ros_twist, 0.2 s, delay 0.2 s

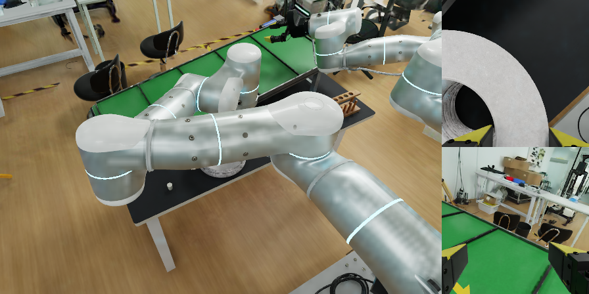R 938 -252 265, 75 57 -34, 65 -74 17, 85. L 533 146 126, -2 -1 -100, -70 -71 2, 50. Camera -86 567 958, 57 -31 -76, -49 -87 -1

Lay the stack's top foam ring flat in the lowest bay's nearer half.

right_twist: {linear: {x: 0.000, y: 0.000, z: 0.000}, angular: {x: 0.00, y: 0.00, z: 0.00}}
right_gripper: {position: 0.085}
left_twist: {linear: {x: 0.001, y: 0.000, z: -0.003}, angular: {x: -0.01, y: 0.00, z: 0.01}}
left_gripper: {position: 0.043}
